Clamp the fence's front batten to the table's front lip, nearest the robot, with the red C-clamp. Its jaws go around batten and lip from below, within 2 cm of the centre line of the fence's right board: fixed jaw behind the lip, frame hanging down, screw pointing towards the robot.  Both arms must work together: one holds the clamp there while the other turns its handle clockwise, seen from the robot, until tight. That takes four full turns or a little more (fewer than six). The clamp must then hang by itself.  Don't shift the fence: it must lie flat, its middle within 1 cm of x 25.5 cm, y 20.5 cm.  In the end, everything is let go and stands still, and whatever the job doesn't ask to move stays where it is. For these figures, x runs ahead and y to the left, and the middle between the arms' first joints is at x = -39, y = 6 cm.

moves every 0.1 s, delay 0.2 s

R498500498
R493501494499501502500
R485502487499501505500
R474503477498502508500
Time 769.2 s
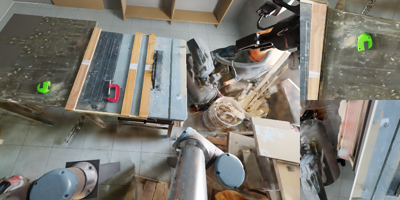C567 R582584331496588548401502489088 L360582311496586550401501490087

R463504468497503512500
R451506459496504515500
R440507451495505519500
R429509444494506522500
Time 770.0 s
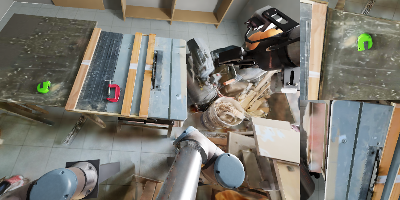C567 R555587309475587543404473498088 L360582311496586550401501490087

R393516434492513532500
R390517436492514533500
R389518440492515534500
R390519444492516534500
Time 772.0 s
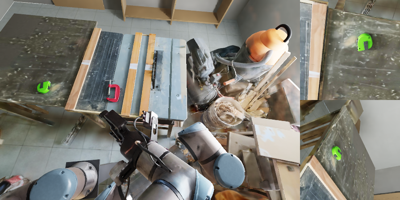C567 R467607273427540556485411544088 L360582311496586550401501490087

hold
R498500500500501501500
R495501500500502503500
R491501500501504507500
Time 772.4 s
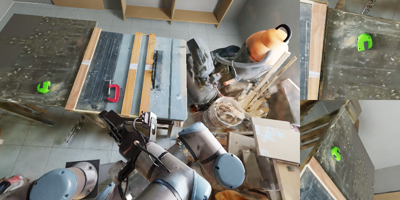C567 R466608273428540556486411544088 L360582311496586550401501490087

R485502500501506511500
R481503499502509516500
R478504499502511520500
R478506499502514525500
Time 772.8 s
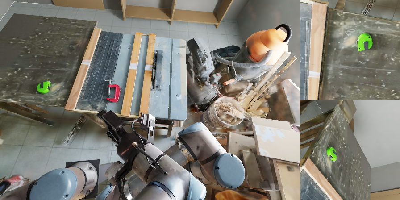C567 R463608273427535559493410544088 L360582311496586550401501490087

R480510499502517528500
R485514500502519532500
R493519500501522535500
R503526501500524537500
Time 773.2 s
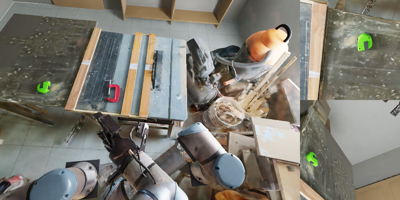C567 R458610273430518569517411541088 L360582311496586550401501490087

R515534501499526539500
R527543501498528540500
R539552500498529540500
R551561500497530540500
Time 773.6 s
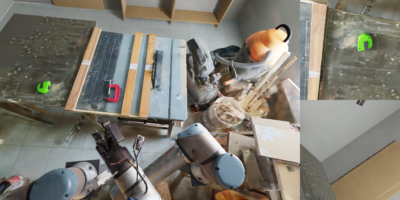C567 R458616273443497582552421534088 L360582311496586550401501490087

R562571498496531540500
R571579497495532539500
R577587495494532538500
R582593492493532536500
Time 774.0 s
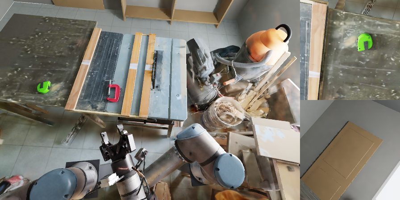C567 R470630273469484594581445518088 L360582311496586550401501490087

R584597490493532534500
R583598487492531531500
R581596485492529528500
R576592484492527525500
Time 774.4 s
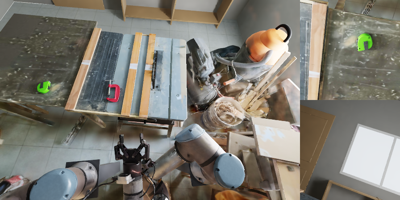C567 R490653271500484599596472496088 L360582311496586550401501490087

R569585483493525522500
R561576483493522519500
R552565484494519515500
R541552486495515512500
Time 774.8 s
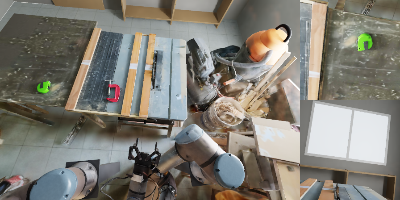C567 R507674267525493597596491475088 L360582311496586550401501490087

R529537490496511508500
R519524493498507505500
R510513496499504503500
R505506498
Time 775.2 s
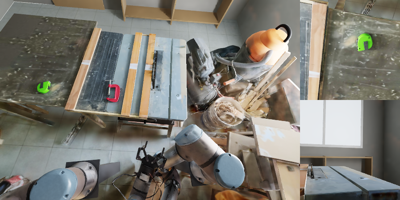C567 R517686264537499593593499463088 L360582311496586550401501490087

R502502499
hold
hold
hold
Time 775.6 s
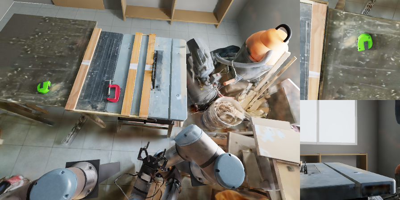C567 R518688264538500592592500462088 L360582311496586550401501490087

L503504507499500499500
L513517525495501496500
L531537552490503492500
L556561581483505488500
L551555571485504490500
L576575587479505489500
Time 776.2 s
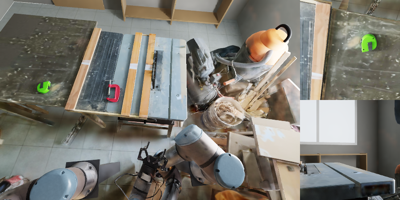C567 R518688264538500592592500462088 L365587319500589546401505491087

L561558564484504493500
L589580576478505493500
L572562557482504495500
L603586564476505496500
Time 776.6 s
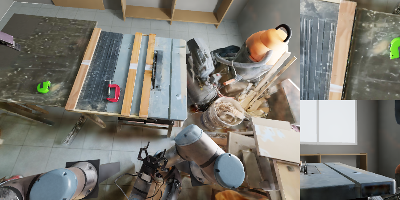C567 R518688264538500592592500462088 L381603337509594532401512494087

L582568547481504498500
L613590549476504500500
L589570534482503501500
L614590531478504504500
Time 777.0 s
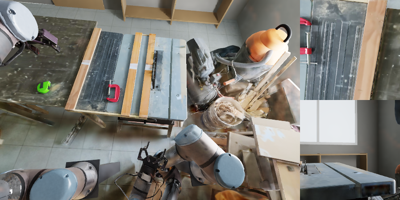C567 R518688264538500592592500462088 L402621351513598514401514495087

L588569520483503504500
L607584514480504507500
L581564507485503506500
L592573501484504508500
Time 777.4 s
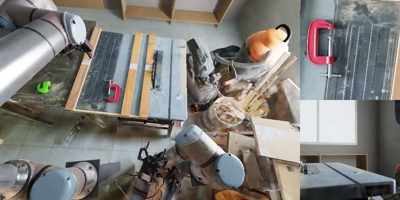C567 R518688264538500592592500462088 L426640358510599497401510496087

L589572495485504509500
L577562492487504508500
L555545493491503506500
L534528494494502504500
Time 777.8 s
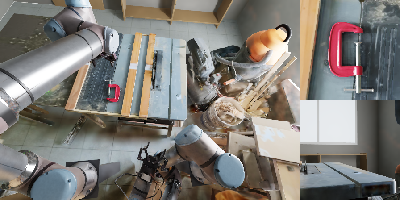C567 R518688264538500592592500462088 L448657358504599484400503498087

L518515497497501502500
L509507499
L504503500
L502502500
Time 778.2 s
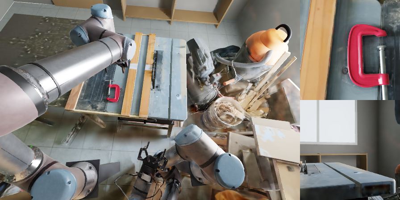C567 R518688264538500592592500462088 L456664356500598479400500500087

hold
hold
hold
hold
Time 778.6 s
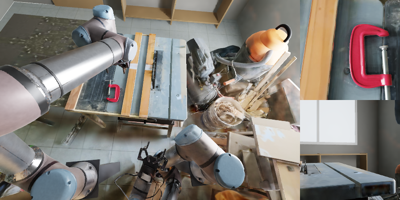C567 R518688264538500592592500462088 L456665356500598479400500500087

hold
L500512491
L500538467500498500500
L497563442500496500500
L496567434500496500500
L496553445500497500500
L497535462
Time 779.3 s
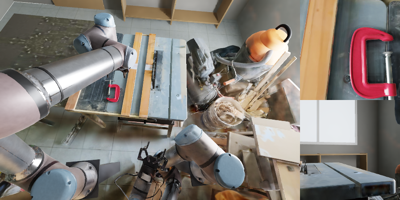C567 R518688264538500592592500462088 L456674348500598479400500498087

L498519478
L499509488
L499504494
L500501497
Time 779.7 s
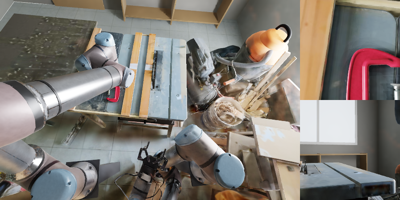C567 R518688264538500592592500462088 L455683340500598479400500497087

hold
hold
hold
hold
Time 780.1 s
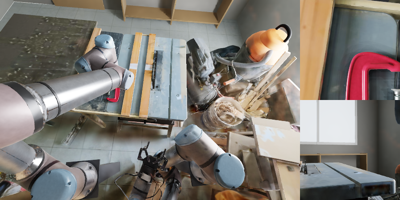C567 R518688264538500592592500462088 L455683339501598479400500496087

hold
L500501500500500500460
L500502500500500500460
L500503501500500500460
L500504501
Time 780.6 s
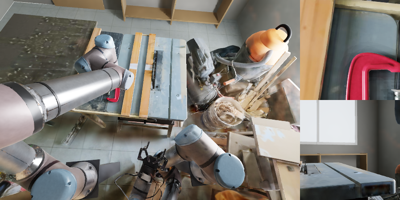C567 R518688264538500592592500462088 L455683339501598479400500496087

L500505501500500500468
L499505500500500500482
L499505500
L499506500
